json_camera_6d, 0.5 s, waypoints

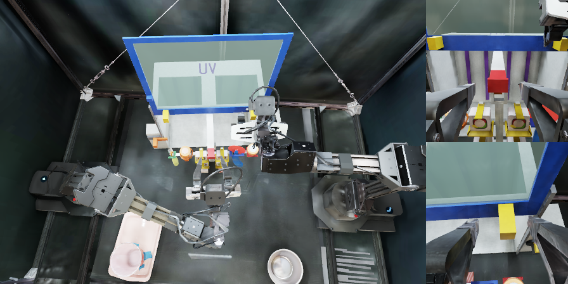R 118 -82 778, -4 -59 81, 100 -2 3, 51. L -6 54 757, -5 -92 39, 100 -4 2, 50. Camera 1000, 1 -39 -92
{"right": {"position": [0.118, -0.082, 0.778], "rotation": [0.003, -0.808, -0.590, 0.999, -0.019, 0.032], "gripper": 0.051}, "left": {"position": [-0.006, 0.054, 0.757], "rotation": [0.000, -0.395, -0.919, 0.999, -0.044, 0.019], "gripper": 0.050}}

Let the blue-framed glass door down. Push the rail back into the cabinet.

{"right": {"position": [0.120, -0.081, 0.782], "rotation": [-0.006, -0.808, -0.589, 0.999, -0.024, 0.024], "gripper": 0.052}, "left": {"position": [-0.009, 0.039, 0.758], "rotation": [-0.007, -0.390, -0.921, 0.999, -0.046, 0.012], "gripper": 0.050}}
